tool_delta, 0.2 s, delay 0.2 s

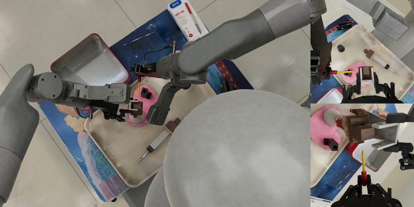R -43 1042 252, -50 86 12, -86 -51 5, 9. L -76 1009 158, 68 73 -3, -4 0 -100, 26. Camera 1241, 0 99 16, 100 0 0

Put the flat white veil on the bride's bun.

R500500500500500500494 L499499502500501499494
